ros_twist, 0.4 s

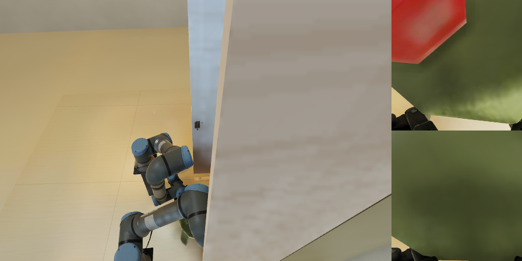R 507 -131 200, -9 12 -99, 78 63 0, 73. L 269 135 191, 25 -15 -96, -79 -60 -12, 75. Camera 293 -528 1739, 6 66 -75, 100 -9 0

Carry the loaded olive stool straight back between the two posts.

right_twist: {linear: {x: -0.037, y: 0.006, z: 0.001}, angular: {x: 0.00, y: 0.00, z: 0.04}}
right_gripper: {position: 0.032}
left_twist: {linear: {x: -0.046, y: -0.005, z: 0.000}, angular: {x: 0.01, y: 0.00, z: 0.04}}
left_gripper: {position: 0.036}
